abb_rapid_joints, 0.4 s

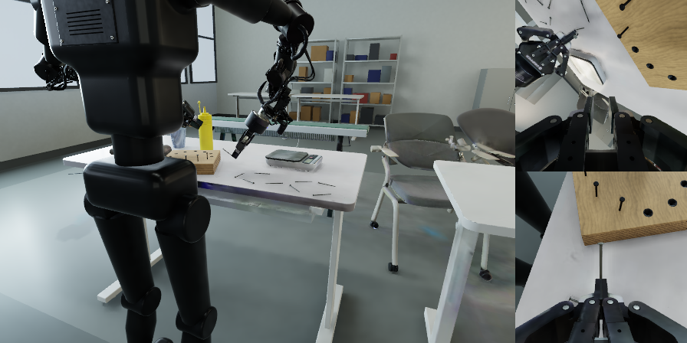R joints 71 -19 -32 58 55 14 -38, 314 -111 73, -13 55 -83, 97 25 1, 1. L joints -22 35 -29 -107 -92 9 -14, 328 52 168, 49 -69 -52, 34 71 -62, 20. Camera -575 -596 339, 87 39 -31, 41 -91 0
T_ROB_R: MoveAbsJ [71.0,-18.8,-32.2,58.3,54.9,13.7,-38.3], vmax, fine, tool0;
T_ROB_R: g_MoveTo 1.2;
T_ROB_L: MoveAbsJ [-21.5,35.0,-29.1,-107.1,-92.2,9.0,-13.6], vmax, fine, tool0;
T_ROB_L: g_MoveTo 20.3;

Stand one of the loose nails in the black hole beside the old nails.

T_ROB_R: MoveAbsJ [69.0,-23.5,-29.2,73.1,60.5,6.2,-20.8], vmax, fine, tool0;
T_ROB_R: g_MoveTo 0.0;
T_ROB_L: g_MoveTo 19.6;
